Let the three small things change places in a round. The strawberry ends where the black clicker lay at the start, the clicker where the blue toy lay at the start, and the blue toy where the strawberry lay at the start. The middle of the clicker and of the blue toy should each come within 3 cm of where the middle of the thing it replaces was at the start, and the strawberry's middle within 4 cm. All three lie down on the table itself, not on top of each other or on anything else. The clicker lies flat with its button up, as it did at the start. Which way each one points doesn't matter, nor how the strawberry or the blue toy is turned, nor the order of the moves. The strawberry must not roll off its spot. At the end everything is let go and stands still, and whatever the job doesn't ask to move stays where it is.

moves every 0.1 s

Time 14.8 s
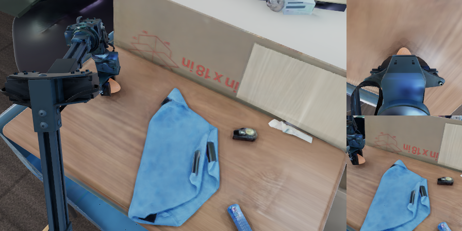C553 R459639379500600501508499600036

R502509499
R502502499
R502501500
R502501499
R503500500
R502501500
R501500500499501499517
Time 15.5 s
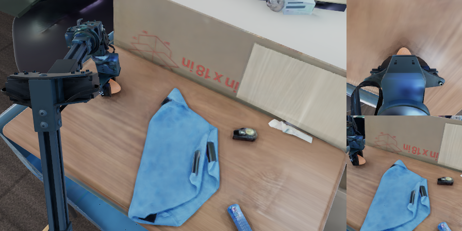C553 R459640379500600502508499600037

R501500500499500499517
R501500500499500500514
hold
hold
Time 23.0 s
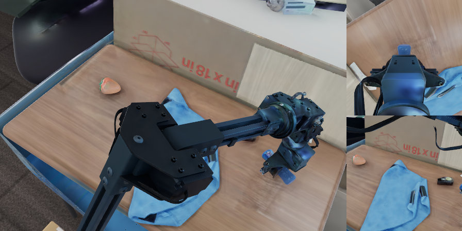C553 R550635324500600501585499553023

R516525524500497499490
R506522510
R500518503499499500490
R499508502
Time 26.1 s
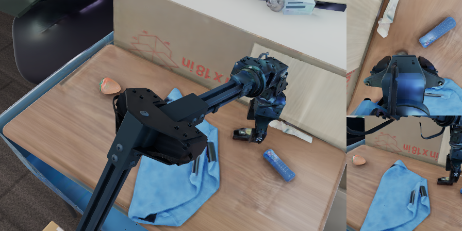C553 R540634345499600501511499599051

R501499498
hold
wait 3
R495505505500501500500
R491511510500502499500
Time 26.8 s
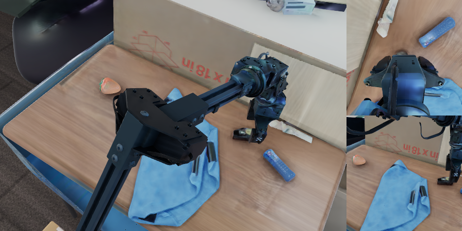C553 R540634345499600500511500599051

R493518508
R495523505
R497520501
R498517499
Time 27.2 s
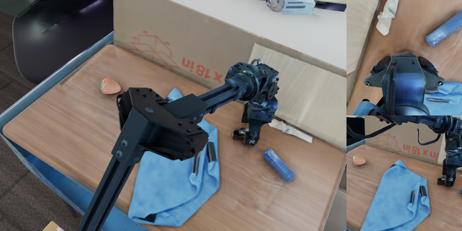C553 R539641347500600500511500599051

R499510499
R498506500
R498504500
R499503500
R499503500
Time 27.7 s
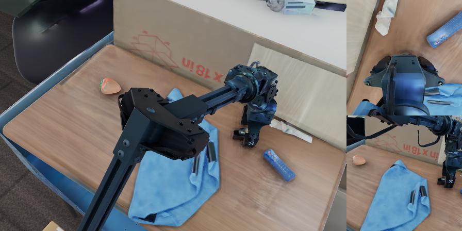C553 R539642347500600500511500599051

R499503500
R499503499
hold
hold
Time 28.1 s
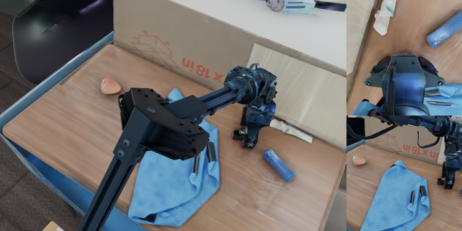C553 R538643347500600500511500599051

hold
hold
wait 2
R500500500500501500460
R500499500500501500460
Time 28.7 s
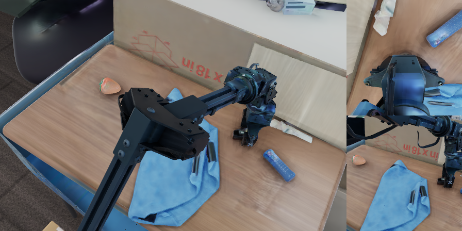C553 R538643347500600500512500599032

R500500500500500500462
R500499500500500500475
R500500500500500500475
R500500501500500500476
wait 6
R500484500
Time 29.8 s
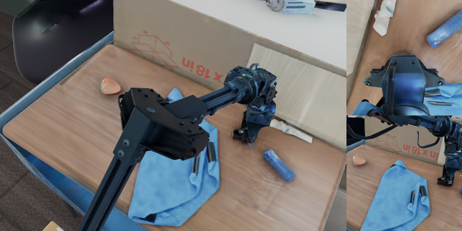C553 R538643347500600500512500599026

R501468500501500499490
R497465483501499499490
R496463466501499499490
R493472447
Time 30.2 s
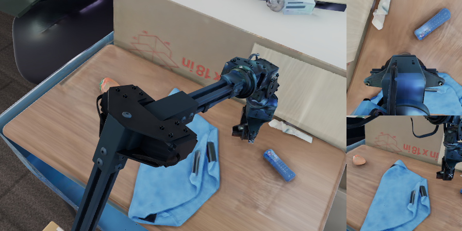C553 R535632339499600500509500600026

R495485435501502499490
R493492429501502498490
R491495429
R490505434502503500490
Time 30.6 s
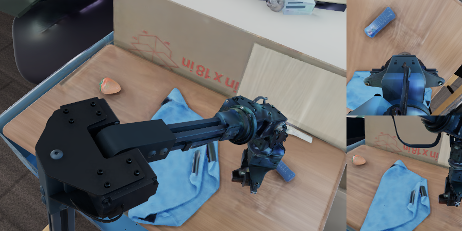C553 R532631313500600500509500600026

R490513440503504500490
R492523459502504501490
R494529476500503502490
R497524490
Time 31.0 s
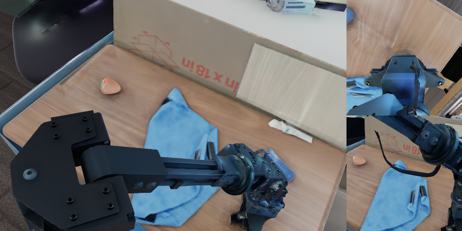C553 R531639298501600500511500599026

R497519496
R499510498
R499504499
hold
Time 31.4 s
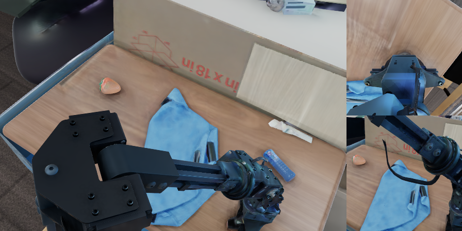C553 R530643298500600500511500599026

hold
R500500499501501500528
R500500499501501500528
R501488500501500500523
R502475502500500499505
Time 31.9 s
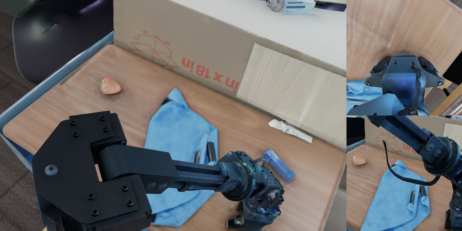C553 R530642297499600499510501599051

R500460506
R499448511502501499500
R494451520503501499500
R488459528
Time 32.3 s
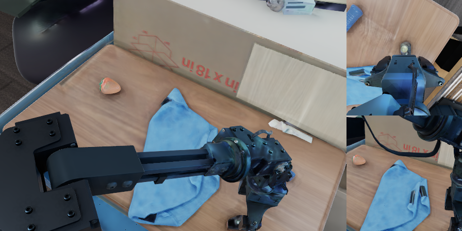C553 R528626301498600499514501599051

R487474529
R488484526
R492491515
R497493507
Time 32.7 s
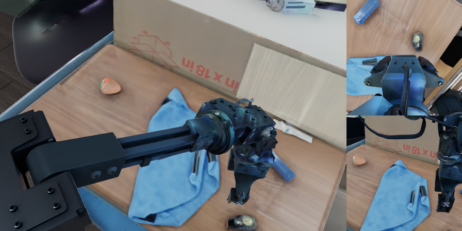C553 R524622308498600500512500599051

R500495503
R499495502
R499495502
R499495502
R500496502
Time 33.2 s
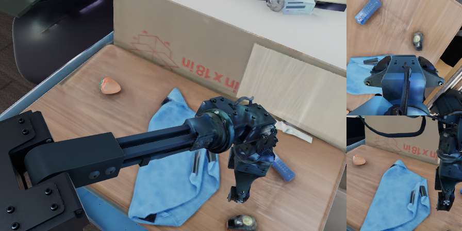C553 R524621308499600500512500599051

R500498501
hold
hold
hold
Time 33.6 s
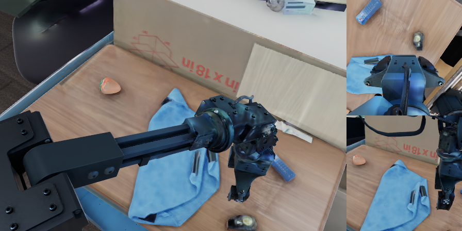C553 R524621308499600501512500599051

hold
hold
hold
hold
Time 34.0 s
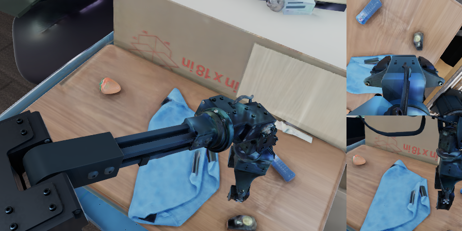C553 R524621308499600501512500599051

hold
hold
hold
hold
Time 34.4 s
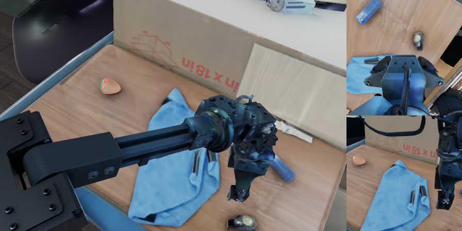C553 R524620308499600501512499599051

done
